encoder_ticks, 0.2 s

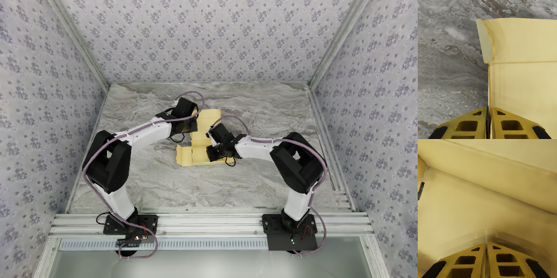R joints 42 107 58 -12 -6 20, 300 -8 15, 29 41 -87, 44 -86 -26, 0. L joints -33 105 72 -23 -9 -31, 406 88 91, 55 -15 -82, 0 -98 18, 1. Camera -113 -3 855, 50 1 -86, 0 -100 -1
2531,3260,2709,1913,1977,2276,0,1673,3240,2866,1786,1944,1691,1

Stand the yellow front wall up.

2536,3289,2694,1907,1987,2281,0,1659,3192,2819,1815,1932,1688,0
